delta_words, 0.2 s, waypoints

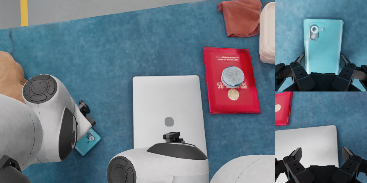R 119 833 119, 46 86 21, 2 23 -97, 85. L -193 893 220, 0 100 0, -69 0 -73, 71. Camera 905, 0 94 35, 100 0 0

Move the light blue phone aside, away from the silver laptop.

R right 0 L left 1 down 1 near 1 tipaway 0 close 40
